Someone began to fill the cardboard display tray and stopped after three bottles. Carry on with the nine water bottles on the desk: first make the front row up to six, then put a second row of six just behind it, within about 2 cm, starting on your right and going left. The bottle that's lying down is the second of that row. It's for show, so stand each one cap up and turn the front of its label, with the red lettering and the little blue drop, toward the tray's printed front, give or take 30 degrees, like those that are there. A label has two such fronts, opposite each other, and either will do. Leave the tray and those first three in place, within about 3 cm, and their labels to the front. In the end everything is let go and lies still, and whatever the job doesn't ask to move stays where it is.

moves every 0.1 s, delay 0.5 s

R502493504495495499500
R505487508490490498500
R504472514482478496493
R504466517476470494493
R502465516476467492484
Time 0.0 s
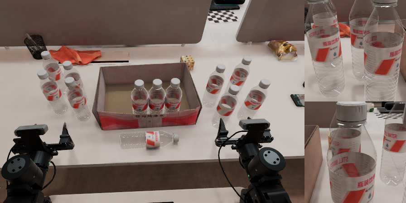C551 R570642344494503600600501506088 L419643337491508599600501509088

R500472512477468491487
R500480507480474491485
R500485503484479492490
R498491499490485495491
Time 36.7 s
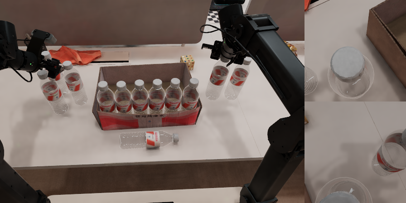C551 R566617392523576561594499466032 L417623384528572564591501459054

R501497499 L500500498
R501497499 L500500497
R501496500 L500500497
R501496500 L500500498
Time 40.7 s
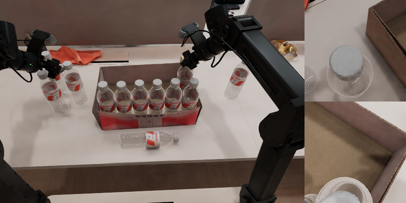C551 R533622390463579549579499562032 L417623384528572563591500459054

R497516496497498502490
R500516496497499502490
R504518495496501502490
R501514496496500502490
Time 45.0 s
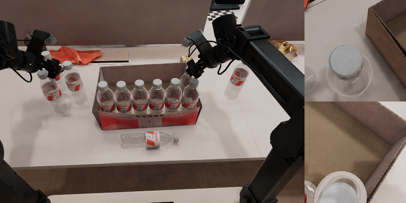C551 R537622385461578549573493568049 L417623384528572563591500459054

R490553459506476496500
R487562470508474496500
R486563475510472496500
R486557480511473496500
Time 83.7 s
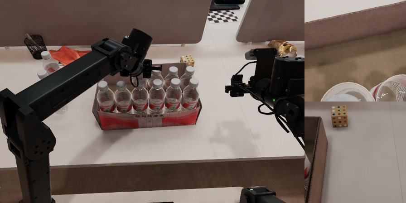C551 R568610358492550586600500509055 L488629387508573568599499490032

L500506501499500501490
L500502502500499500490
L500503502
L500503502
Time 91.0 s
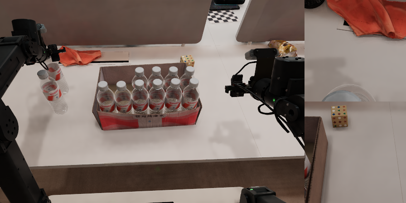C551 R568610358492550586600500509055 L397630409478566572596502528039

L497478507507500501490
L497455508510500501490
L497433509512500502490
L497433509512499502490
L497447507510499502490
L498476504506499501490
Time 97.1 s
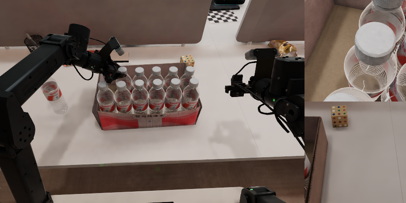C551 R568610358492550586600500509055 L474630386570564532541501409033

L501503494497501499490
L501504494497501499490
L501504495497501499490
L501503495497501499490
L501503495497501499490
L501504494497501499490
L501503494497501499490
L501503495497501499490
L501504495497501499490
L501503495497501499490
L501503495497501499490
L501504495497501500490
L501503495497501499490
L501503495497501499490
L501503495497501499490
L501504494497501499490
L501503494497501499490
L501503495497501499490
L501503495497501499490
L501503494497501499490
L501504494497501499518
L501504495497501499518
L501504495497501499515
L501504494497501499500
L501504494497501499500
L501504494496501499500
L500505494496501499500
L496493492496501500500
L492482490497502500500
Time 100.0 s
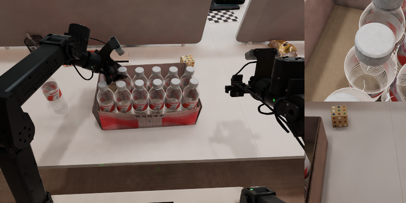C551 R568610358492550586600500509055 L474629386570564533541501409050

L478480489497491500500
L467485486495480500500
L460491489495470500500
L459498493495466500500
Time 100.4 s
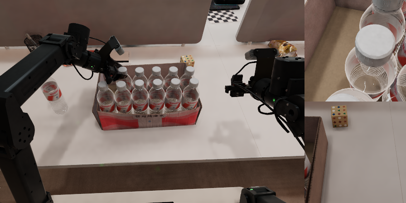C551 R568610358492550586600500509055 L474627386570563533541502409050

L459505495494464500500
L459507494494464499500
L457509493495463499505
L455510493495462499505
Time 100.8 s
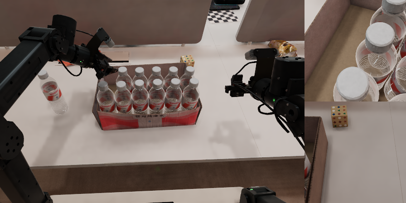C551 R568610358492550586600500509055 L465619383563564544555504417050

L454511493495461498500
L454512491495461498500
L453512490495460498500
L453513489495460498500
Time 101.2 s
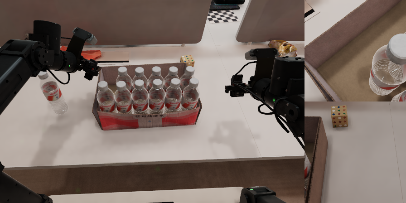C551 R568610358492550586600500509055 L449617380537566566586503449051

L454515487494461498500
L454515486494462498500
L461514488495467498500
L468513489495472499500
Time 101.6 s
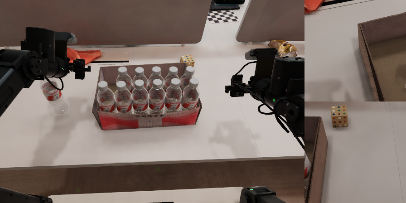C551 R568610358492550586600500509055 L433618378502567575600502495054

L479512491495482499500
L485512492495488500500
L495510494496496500500
L501509496496501500500
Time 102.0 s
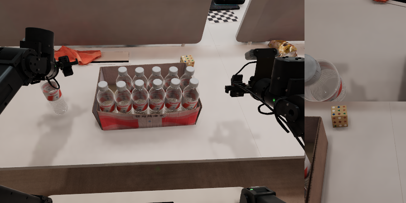C551 R568610358492550586600500509055 L416619374469568566591500542054

L502509496496502500500
L501509496496501500500
L500509496497500500500
L500509496497500500500
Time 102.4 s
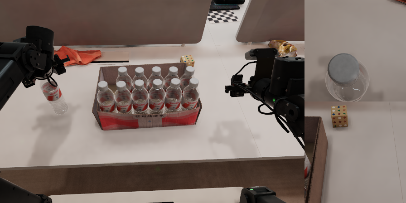C551 R568610358492550586600500509055 L409620373457569558580500560054

L500508496496500500500
L500508496496500501500
L500509496496500501500
L500509496496500501500
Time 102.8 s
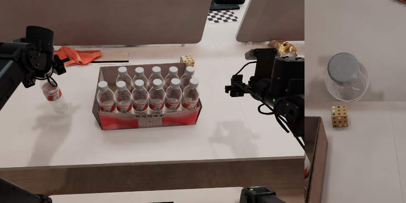C551 R568610358492550586600500509055 L410620373458570558581500559054

L499509496496500501500
L499509496496500500500
L499509496496500500500
L500509496496500500500
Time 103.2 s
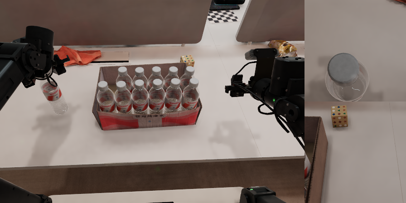C551 R568610358492550586600500509055 L410620373458569558581499559054

L500509496496500500500
L500509496496500500500
L500509496496500500500
L500510496496500500500
L500508497497500500500
L500506498
L500505498
L500505498
L500504499
L500504499
L500503499
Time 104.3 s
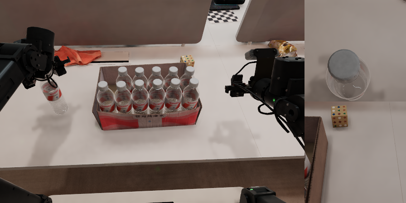C551 R568610358492550586600500509055 L410621372458570557581501559054

L500504499
L500504499
L495510505
L491518512498500500500
L487522519497500501496
L486521522
L487515518499501500491
L490508515500501500493
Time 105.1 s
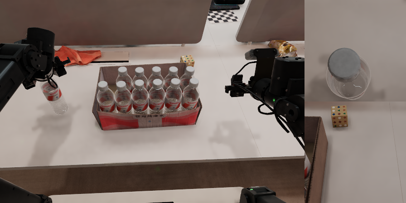C551 R568610358492550586600500509055 L409622372458570557581501559054

L495503509500501500460
L499502504500501500460
L500502501500500500468
L500502501500500500468
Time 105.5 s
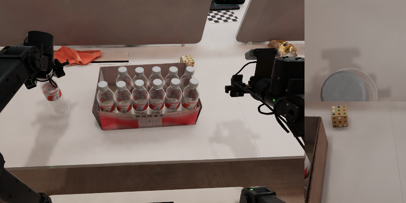C551 R568610358492550586600500509055 L404629378457572555580503559049

L500502501500500500468
L497492503503499501490
L495483505506498502490
L494463505507498503490
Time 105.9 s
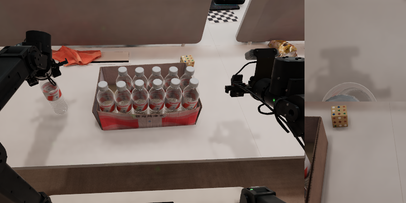C551 R568610358492550586600500509055 L403630381457572555581503559033

L493442505508497503490
L493444505509497503490
L493459503507497503490
L494483500503497503490
L494493500502497503490
L494491502504497503490
L494488503505497503490
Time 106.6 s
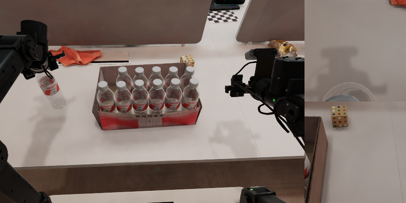C551 R568610358492550586600500509055 L403620382457570557581501559033

L493486503506497503490
L493486503506497503490
L494486504506497503490
L494484504506497503490
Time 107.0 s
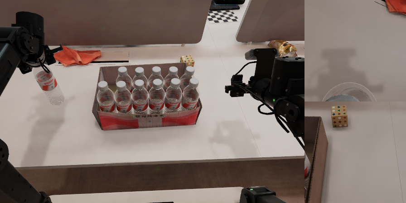C551 R568610358492550586600500509055 L403617382457571557581502559033

L494484504507497503490
L494484504507497503490
L501477506507501503490
L509469508507504503490
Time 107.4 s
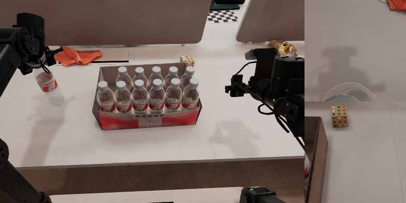C551 R568610358492550586600500509055 L403618382457571556581502559033

L524455511508510503490
L535447513508515502490
L543444513507519502490
L545445512507520502490
L547450512508520502490
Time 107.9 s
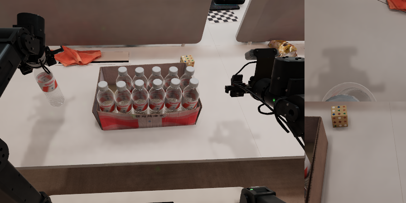C551 R568610358492550586600500509055 L403617382458571557582503558033

L550454512509520502490
L555464514512520502490
L559471516514520501490
L556478521514517499490
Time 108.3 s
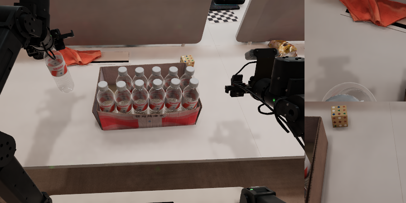C551 R568610358492550586600500509055 L418601387471568568592501539033

L553480525514514498490
L540487525512510498490
L529494523509507498490
L516508521505503498490
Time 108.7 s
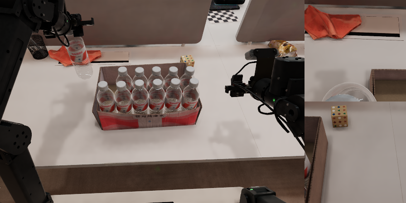C551 R568610358492550586600500509055 L439590391490564576599502512033

L509520520502501499490
L504526511500500499490
L501526504501500498490
L499512496503499497490
